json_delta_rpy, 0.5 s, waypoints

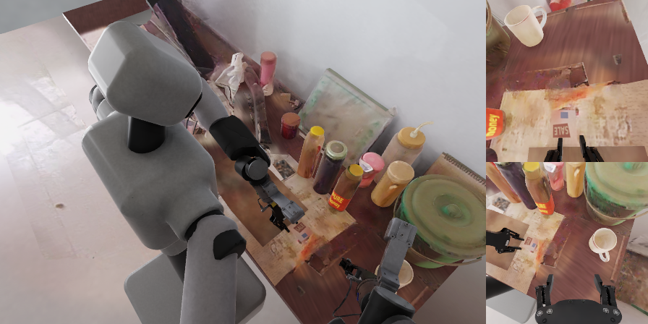R 255 -427 222, 50 24 -83, 36 -93 -4, 70. L 285 -187 19, 22 -52 -83, -97 0 -26, 30. Camera -93 -424 937, 36 46 -81, 79 -61 0

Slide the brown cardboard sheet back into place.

{"left": {"position": {"x": 0.7, "y": 33.6, "z": -3.9}, "rotation": {"roll": 0.9, "pitch": 0.2, "yaw": 0.1}, "grip": 0.43}}
